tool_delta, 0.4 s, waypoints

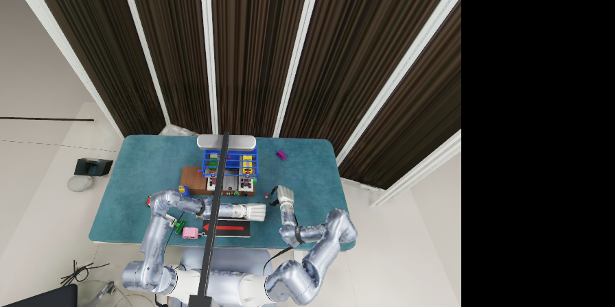R 211 1147 508, -72 67 20, 26 -1 97, 45, tips -24 92 114, -39 129 134, -34 77 77, -48 82 64, -65 80 58. L 121 1187 438, -2 97 26, 99 5 -12, 81, tips -3 80 134, 10 148 148, 13 82 72, 32 78 72, 49 80 66. Camera 1273, 0 82 57, 100 0 0

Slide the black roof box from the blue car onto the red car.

R500500500500500500506t500501499i500499500 L513503525500502502506t500500500i500499500
